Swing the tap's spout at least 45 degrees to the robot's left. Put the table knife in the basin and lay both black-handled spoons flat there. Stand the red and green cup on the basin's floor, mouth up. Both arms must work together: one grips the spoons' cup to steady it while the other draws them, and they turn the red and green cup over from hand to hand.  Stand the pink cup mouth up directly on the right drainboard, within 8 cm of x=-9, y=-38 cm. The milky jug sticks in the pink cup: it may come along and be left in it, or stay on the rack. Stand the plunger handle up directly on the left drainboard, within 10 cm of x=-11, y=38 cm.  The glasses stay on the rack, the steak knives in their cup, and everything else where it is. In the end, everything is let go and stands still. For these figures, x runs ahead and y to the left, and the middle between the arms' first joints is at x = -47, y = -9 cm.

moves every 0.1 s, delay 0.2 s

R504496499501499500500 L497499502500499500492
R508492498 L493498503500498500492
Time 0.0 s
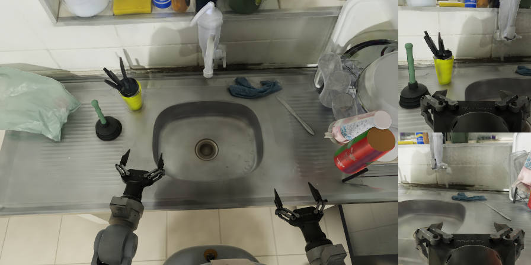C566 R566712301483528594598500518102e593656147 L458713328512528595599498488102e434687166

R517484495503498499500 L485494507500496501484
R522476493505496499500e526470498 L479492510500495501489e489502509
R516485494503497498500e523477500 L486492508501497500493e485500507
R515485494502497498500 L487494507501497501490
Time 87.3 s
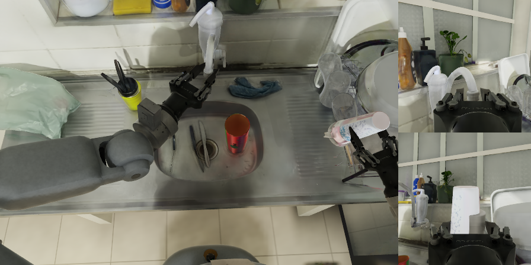C566 R607674332464484592593499536064e626668176 L508648358558510581581500442033e386602264

R496502499499499500492
R496502499500499500492
R496500498500499500492 L497500501
R497497497 L494500501500501500500
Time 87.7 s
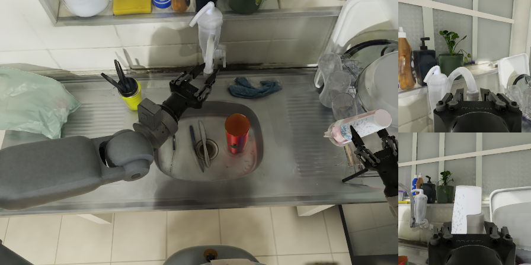C566 R607674333464484592593499536064e626668175 L508648358558511581581500442033e386602264

R498490496 L485500503500503500500
R498483494 L479499505500504500500
R499470492 L472499509500504500500
R500461490 L469499512500504500500
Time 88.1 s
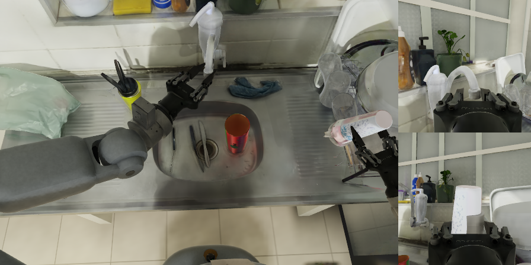C566 R607672331464486592593500537064e626666174 L505648358563511577578500437033e383603259

R500457489 L467499516501503500500
R500459489 L468498518501503500500
R500470492 L476499515
R492474492504501497490 L476499517500502500500
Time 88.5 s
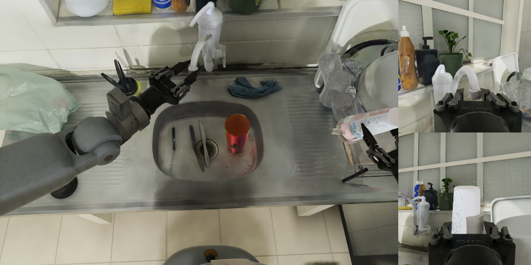C566 R608658328463486592593500537064e625663170 L496648361569511571572500430033e379606251

R487473492506502495490 L477499516500505500500
R476476492509503493490 L472499522500504500500
R470484493511503493490 L473499523500503500500
R473490494509502496490 L480499519
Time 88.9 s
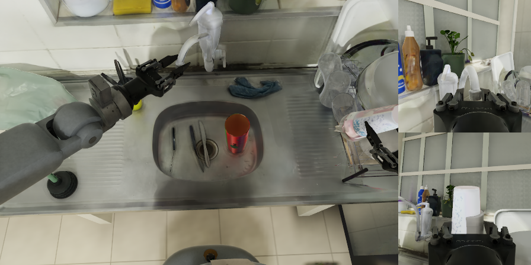C566 R601650324463482591593490536063e622662166 L488648366574511566567500426033e378607249

R474491495509503495490 L482498521501503500500
R470492495510503493490 L483498522500505500500
R480492496507502497490 L484498520
R489493498504501499490 L486498518501501500500
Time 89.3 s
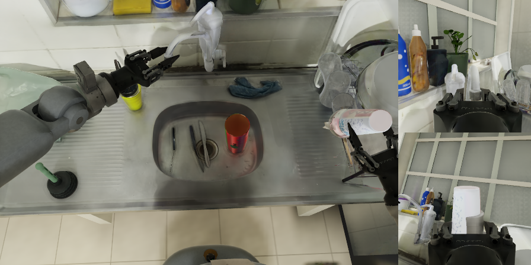C566 R588649322463475589592476531063e617665165 L482649372579511561561499421033e379607252

R492494499504502498490 L490498516501504499500
R495494499507504490490e489511500 L488498517
R500495500510507483490 L489498515500501500500
R505494501515511471490 L494498507500501500527
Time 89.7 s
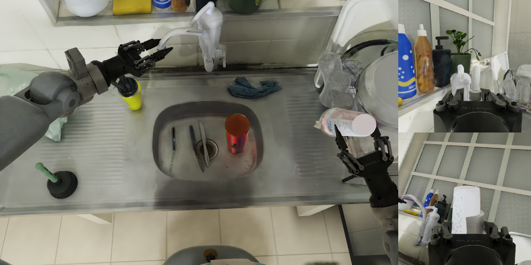C566 R583648321462473588590467528063e613669164 L478648378581510558558500419033e381606257

R505494501518514462490 L495498504500499500527
R506493501519515459490 L497498500500499500519
R505492500520515459490 L497498499500500500505
R505491499520515460490 L494499497500500500506
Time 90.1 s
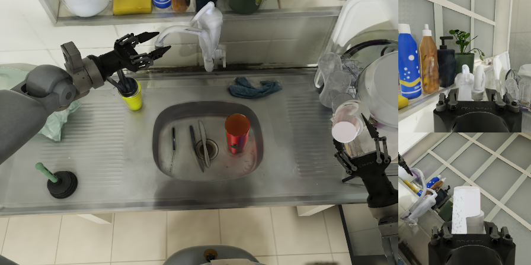C566 R583649321462473589562422503063e605676165 L477648380581511558558500418059e382606258

R505491499520515459490e481514503 L491499495500500500505
R504491499520514459490e493505502 L486503488499498500500
R501493499519513459490 L483506482498497501500
R502494499517513462490 L484514475495495503493
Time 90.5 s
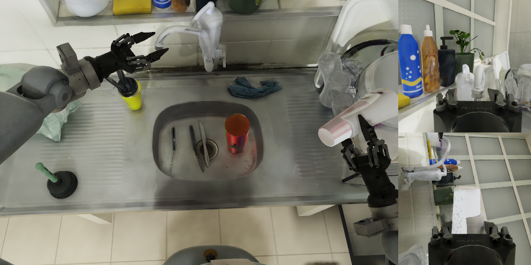C566 R584648322463472589502404471063e596683166 L474648377581511558558500419064e380607254

R503493499517512465490e504496498 L488517472493493504493
R501493498513508475490e512491496 L495512476495495502495
R498499498507504483490 L498514475494495502495
R500499499506505485490 L497520474492493504500
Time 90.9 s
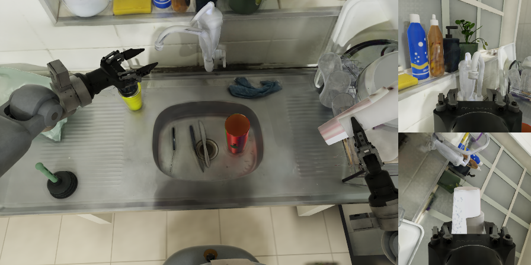C566 R584647322464471589452425456063e595683166 L468655368575519563565497424058e375610241

R501497499506504486490 L498520472492492504500
R499500498504502492490e506495498 L500519471492493505494
R499505498502501496490e506494497 L500521470492492505494
R497510499501500497490 L500520472493492504500
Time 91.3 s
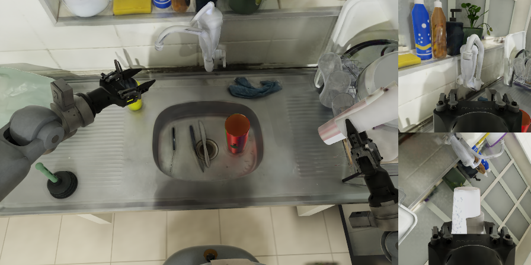C566 R584647322465471589436438455063e597681165 L465664359565533569574494433053e372616230

R497518499502500494490 L503523474492492504492
R496525498502501492490 L503526478491492505493
R498525498501501494490 L504523481492493505495
R497527498501501493490e504494496 L505526487492493504492
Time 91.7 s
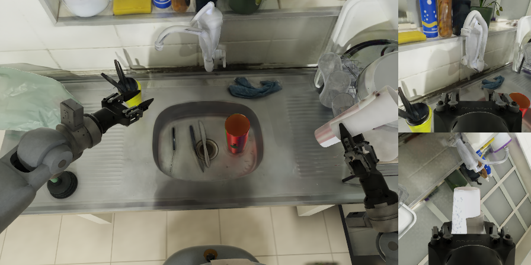C566 R583654321463473589430445454063e598680164 L463674350553545572583492444044e372621224

R496533498502501490490e505494497 L507530492491492504493
R494536497501501490490 L507532493491493505495
R496536498501502491490 L508532495492493506492
R496536497502502490490 L508534498492492506493
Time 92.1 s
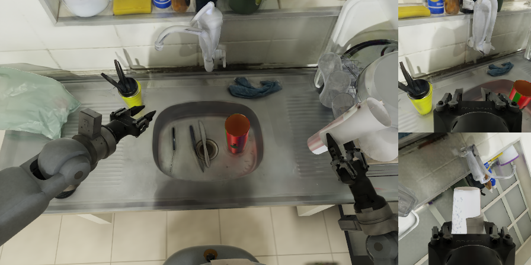C566 R581666321461476589423456455063e599679163 L465686346541557571589492455036e373616231

R496535498502501490490e503500502 L509533498491493505495
R496534499502501491490e505501503 L508533498491492505491
R495536499502501490490 L507533501492491506492
R495536499502502490490 L508532500492493505495
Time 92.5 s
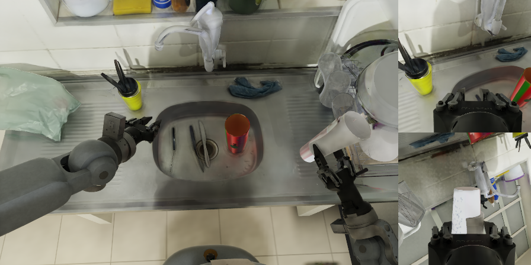C566 R579680320460479589416470455063e597679164 L467700346527568568595494468028e378608249

R496535498502502490490 L506532501492492505492
R496536498502502490490e498505504 L505533503492491506493
R497535499502502491490e498506505 L508532502492492505495
R496532499501501492490 L506532503492492505492
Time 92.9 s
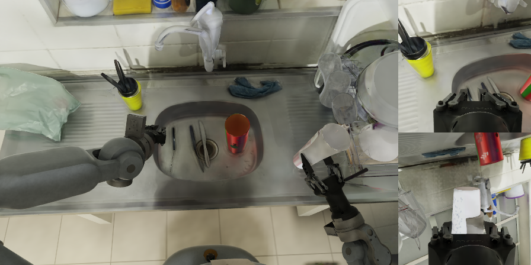C566 R576695319460482590411485457063e596681165 L470714345513578561598499480017e388606268

R497528500501502492490 L504534503492492506493
R498525500501502493490 L504532504493492505495
R499518500501501495490 L503533504493492505495
R501513500501501497490 L502534505493492505500
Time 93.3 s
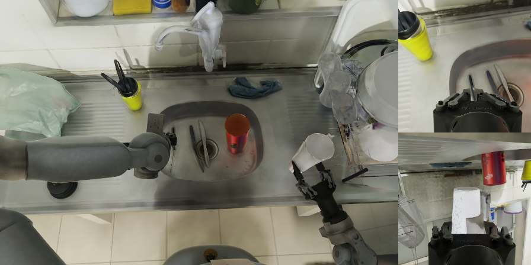C566 R574706318460485590409497459063e594684166 L472727345501585552599505491009e401609283

R501509501501500498490 L501533505494492504500
R500506501e505500502 L499521505497495503500
Re507498501 L499518503497496502500
L500518502497496502500
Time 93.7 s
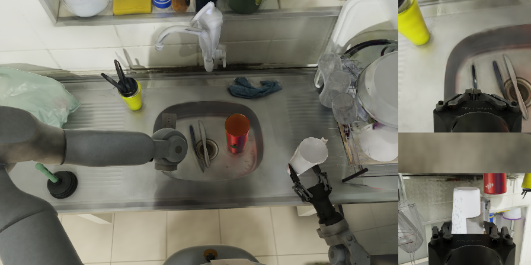C566 R574710318460486590409500459063e593685167 L473740346491589545599510499002e411615292

L500518502497496502500e518504511
L499513503497497502500e516500509
L498510504498498502500
L498508503
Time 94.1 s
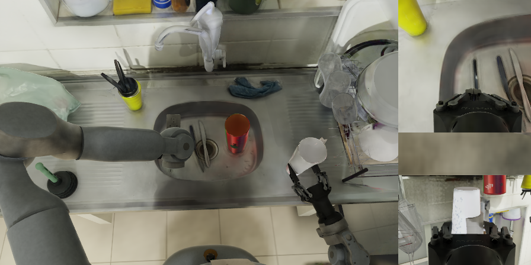C566 R574710318460486590409500459063e595685168 L473747346487591540599513504002e416618296

L499508500499498501500
L500507500498498501500
L500507500
L500506502499498500500
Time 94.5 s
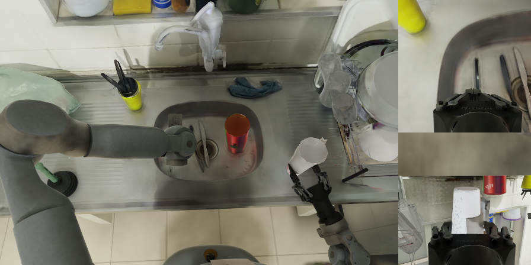C566 R574710318459486590409500459063e595685168 L473750347484591538599515506002e419619298

L500505501e508500504
L501502501e507498503
hold
hold
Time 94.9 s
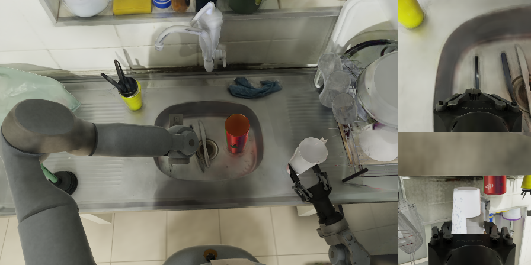C566 R574710318459486590409500459063e595685168 L473752347483592536599515507002e421620299

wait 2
R500502500 L499502502
R500505500 L498506503
R500510500 L496512505
R500514500 L494517506
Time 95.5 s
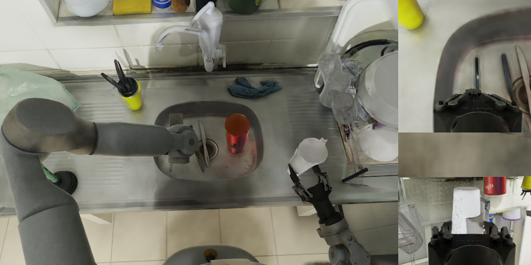C566 R574711318459486590409500459063e595685168 L473752348484592537599515508002e422621299

R500518500 L493520508
R500519500 L493521509
R499517500 L497516508e512506505
R499514500 L501511506e514503506
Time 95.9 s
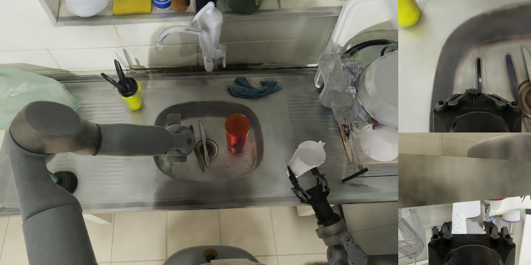C566 R575717318459486590409500459063e594687170 L471760351484592536599515507002e423624300

R499509500 L506505504
R499505501 L508502502
R498502501500500500514 L511500500
R498500500500500500507 L513499501
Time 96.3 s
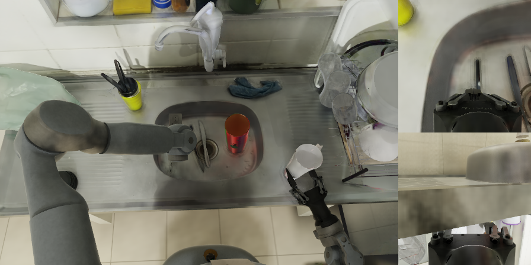C566 R575721318459486590409500459063e594688171 L472762353483592536599515507002e427625301

R499500499500501500515 L513496501
R500501497500501500510 L511494500
R502501493500500500517 L509484499
R504501490500500500512 L507476497502501500500
